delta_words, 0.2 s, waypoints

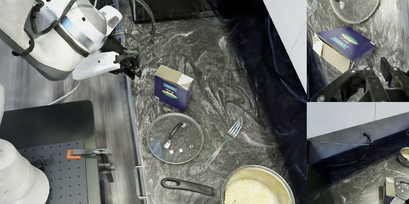R -53 802 599, 54 84 -1, -84 53 11, 20. Camera 943, 0 85 53, 100 0 0

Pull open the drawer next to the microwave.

R left 35 down 30 away 26 tipaway 1 ccw 8 tipright 1 open 2
